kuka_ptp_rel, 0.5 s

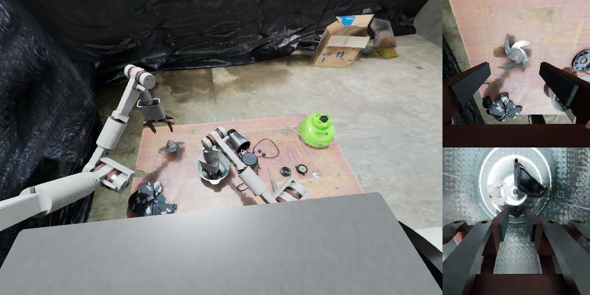R joints 123 -108 -122 -69 5 107 67, 408 20 26, -1 0 -100, -50 -87 0, 27. L joints -126 -91 125 -91 -22 121 -41, 606 241 190, 0 1 -100, -1 -100 -1, 77. Torso joints 558. Base. Head -6 59. Camera 116 -7 804, 51 -5 -86, -10 -100 0

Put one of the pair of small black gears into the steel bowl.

R: PTP_REL {A1 3.86, A2 -0.61, A3 -0.46, A4 -5.19, A5 3.35, A6 8.62, A7 2.32}
R: GRIP(27.4)
L: GRIP(77.9)
